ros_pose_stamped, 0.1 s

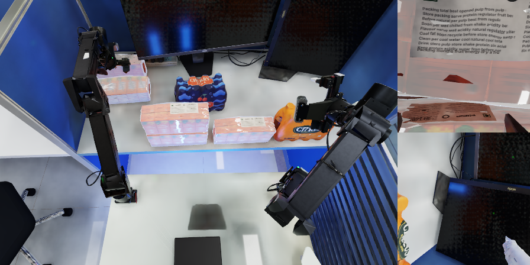R 211 -324 319, 85 15 -50, 50 8 86, 87. L 540 394 89, 32 3 -95, 8 -100 0, 84. Camera -181 38 828, 47 -2 -88, -3 -100 1
right_pose: {position: {x: 0.2106, y: -0.3238, z: 0.3195}, orientation: {x: 0.560, y: 0.663, z: 0.381, w: 0.320}}
right_gripper: {position: 0.0872}
left_pose: {position: {x: 0.5401, y: 0.3939, z: 0.0892}, orientation: {x: -0.986, y: -0.038, z: -0.164, w: 0.009}}
left_gripper: {position: 0.0841}

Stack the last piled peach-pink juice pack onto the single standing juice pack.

right_pose: {position: {x: 0.2105, y: -0.3239, z: 0.3195}, orientation: {x: 0.560, y: 0.663, z: 0.381, w: 0.319}}
right_gripper: {position: 0.0876}
left_pose: {position: {x: 0.5381, y: 0.3937, z: 0.0878}, orientation: {x: -0.986, y: -0.040, z: -0.161, w: 0.007}}
left_gripper: {position: 0.0852}
